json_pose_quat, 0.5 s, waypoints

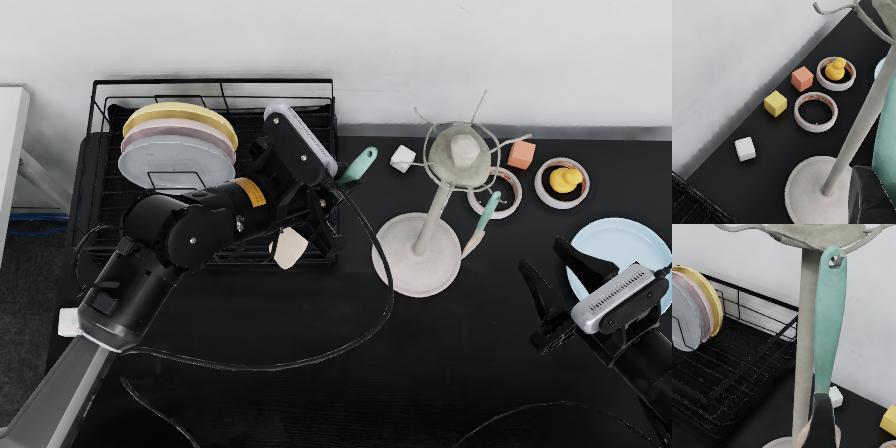R 345 -264 367, 82 51 -27, 53 -85 1, 42. L 427 -40 406, 43 -68 -59, -83 -56 3, 17. Camera 159 -31 1052, 32 0 -95, -1 -100 0
{"right": {"position": [0.345, -0.264, 0.367], "rotation": [0.164, -0.767, -0.222, -0.579], "gripper": 0.042}, "left": {"position": [0.427, -0.040, 0.406], "rotation": [0.226, 0.789, -0.414, 0.393], "gripper": 0.017}}

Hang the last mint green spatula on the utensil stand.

{"left": {"position": [0.418, -0.050, 0.397], "rotation": [0.212, 0.791, -0.420, 0.392], "gripper": 0.000}}
